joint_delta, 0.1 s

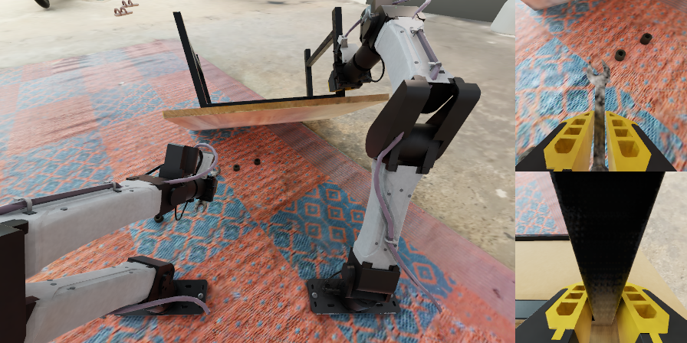R joints -7 124 136 -67 -8 -12, 531 -260 250, 58 8 -81, 14 -99 0, 21. L joints -15 66 25 -8 0 -1, 287 150 62, 65 -16 -75, -24 -97 0, 13. Camera -83 3 546, 66 -1 -75, -1 -100 0

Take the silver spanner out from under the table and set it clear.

R500500500500500500479 L478430439464583598487
